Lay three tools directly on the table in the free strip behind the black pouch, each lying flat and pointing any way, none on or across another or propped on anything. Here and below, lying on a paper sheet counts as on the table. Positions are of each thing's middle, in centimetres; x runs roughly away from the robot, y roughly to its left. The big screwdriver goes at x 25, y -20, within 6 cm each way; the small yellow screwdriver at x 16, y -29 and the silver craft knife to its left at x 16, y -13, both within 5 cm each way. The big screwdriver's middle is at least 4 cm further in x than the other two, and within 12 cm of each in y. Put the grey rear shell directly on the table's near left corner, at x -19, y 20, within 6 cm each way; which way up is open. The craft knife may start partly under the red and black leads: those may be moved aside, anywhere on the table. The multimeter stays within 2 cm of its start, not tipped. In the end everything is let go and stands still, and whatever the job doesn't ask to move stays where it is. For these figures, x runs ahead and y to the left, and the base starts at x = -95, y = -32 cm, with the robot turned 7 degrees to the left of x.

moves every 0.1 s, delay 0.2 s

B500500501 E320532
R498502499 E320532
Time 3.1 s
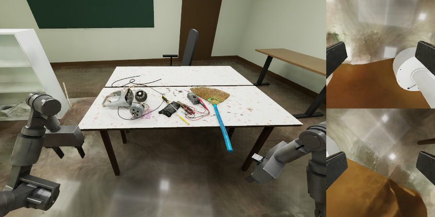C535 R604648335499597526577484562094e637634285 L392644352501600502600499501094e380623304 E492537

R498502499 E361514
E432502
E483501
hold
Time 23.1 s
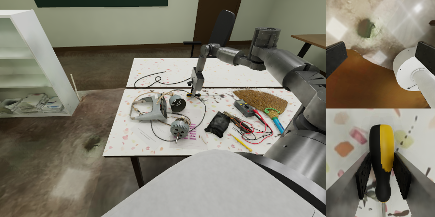C542 R558654456492600500501500600027e604559391 L345647271500600502581499559094e364626225 E464542

R500500500500500500517
hold
hold
hold
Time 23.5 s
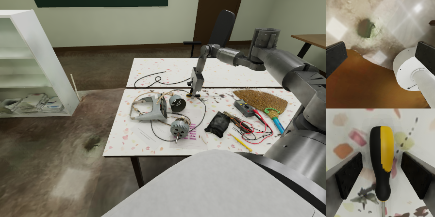C542 R558654456491600500501500600051e604559391 L345647271500600502581499559094e364626225 E464542

R500480500500501500518
R500460500500500500518
R499449501500500501529
R500446501500500500524
R500445501501500500508
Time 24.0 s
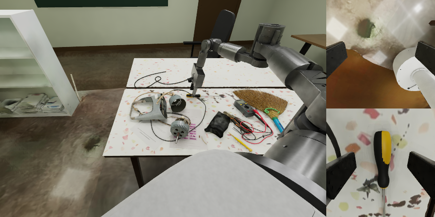C542 R557641455491600499501501600085e605553390 L345647271500600502581499559094e364626225 E464542

R500446501
R500469501
R500491501
R501500500
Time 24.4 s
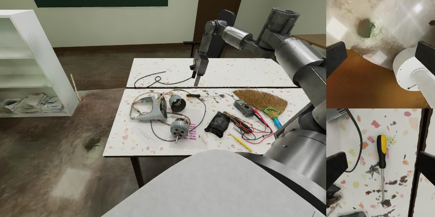C542 R557621456490600501502500600093e605545389 L345647271500600502581499559094e364626225 E464542

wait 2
R480501487498494503500e497500501
R440502453493482509500e494499501
R417502422488474513500e493499501
R437501429489479510500e494500501
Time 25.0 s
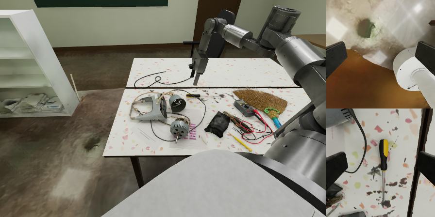C542 R547622447485599495490504599093e604544390 L345647271500600502581499558094e364626225 E464542

R474501466495491504500e498500501
R496500493
hold
hold
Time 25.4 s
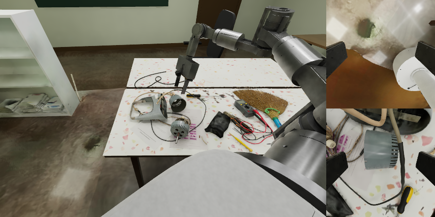C542 R530622429479596482470511595093e602544390 L345647271500600502581499559094e364626225 E464542

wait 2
R501506500500501500500
R502512500500503500500
R503514499500504500500
R501514498
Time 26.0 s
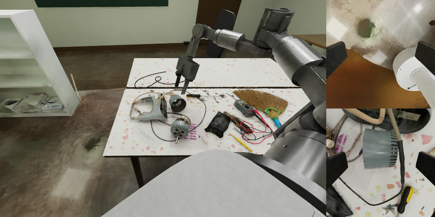C542 R530624429478596483472511595093e603545390 L345647271500600502581499559094e364626225 E464542

R499514498
R497514498
R497514497
R498511497
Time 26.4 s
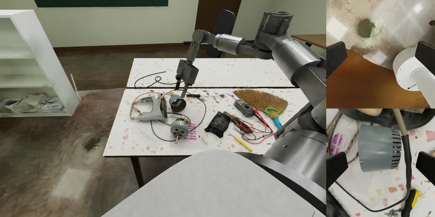C542 R530630429478596483474511596093e604547390 L345647271500600502581499559094e364626225 E464542

R498511498
R497513498
R497514497
R497514497
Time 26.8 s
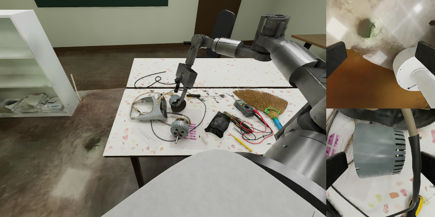C542 R529635428478596483474511596093e604549390 L345647271500600502581499559094e364626225 E464542

R497511498
R498508499
R498507499
R499504499500500500460
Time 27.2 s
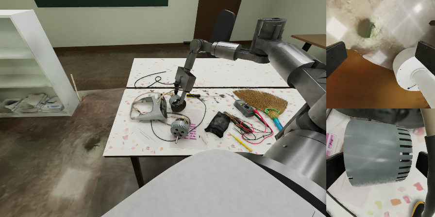C542 R528640427478596483475511596093e604551390 L345647271500600502581499559094e364626225 E464542

R500501499500500500460
R500500500500500500460
R500500500500500500460
R500500500500500500460
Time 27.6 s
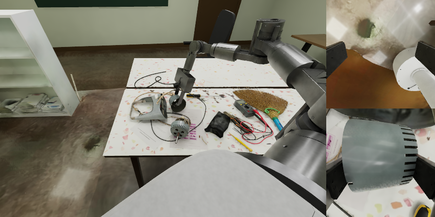C542 R528641427478596483474511596065e604552391 L345647271500600502581499559094e364626225 E464542

R500500500500500500460
R506491498
R512482496
R523470491
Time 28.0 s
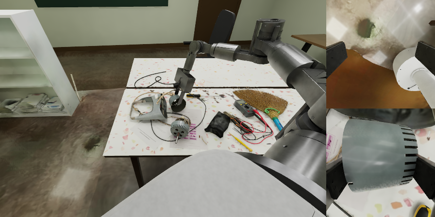C542 R528640426478596483474511596065e606550390 L345647271500600502581499559094e364626225 E464542

R530461485
R528457477
R522458470
R514457465
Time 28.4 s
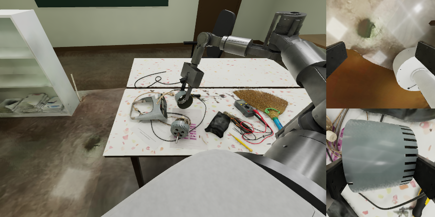C542 R539626419478596483474511596065e616544386 L345647271500600502581499558094e364626225 E464542

R508457463
R500457462
R495457462
R490457463
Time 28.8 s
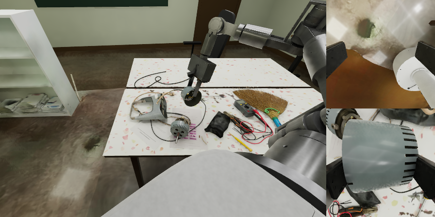C542 R543606402479596483475511596065e626536380 L345647271500600502581499558094e364626225 E464542

R486457464
R480458466
R476459468
R485476482
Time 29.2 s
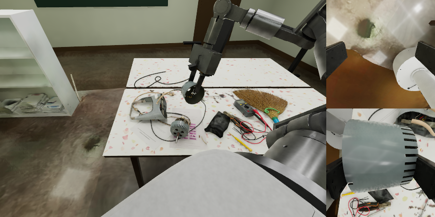C542 R538591389478596483476511596065e626531378 L345647271500600502581499558094e364626225 E464542

R496493495
hold
hold
hold
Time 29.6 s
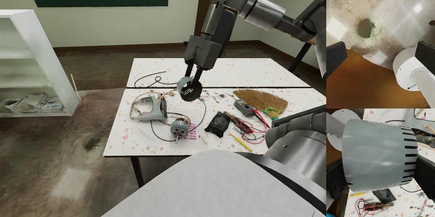C542 R533584384478596483474511596065e621526379 L345647271500600502581499559094e364626225 E464542

R495503500500501500490e497499501
R479511500499504499490e485496505
R458521498499508499490e468491509
R442532495500511498490e454487512
R432541491500512498490e441486512
R427549486500513498490e432487509
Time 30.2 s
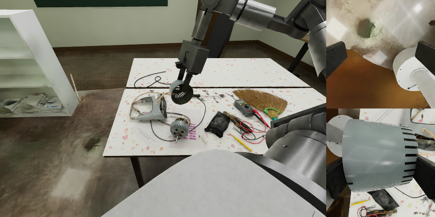C542 R518592383478596485486512598065e610523381 L345647271500600502581499559094e364626225 E464542

R427555481501514499490e426489505
R431556477501513500490e425492500
R438554475501512500490e427495496
R447550475501511501490e433498492
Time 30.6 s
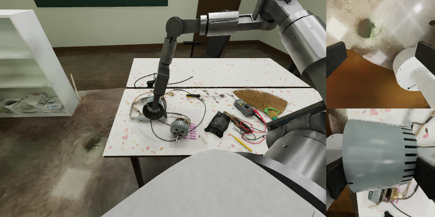C542 R488614376476597491508512599065e583519384 L345647271500600502581499559094e364626225 E464542

R457542475501508502490e443499490
R469531480501505501490e457500490
R482518488500502501490e474501493
R493507495e491500497
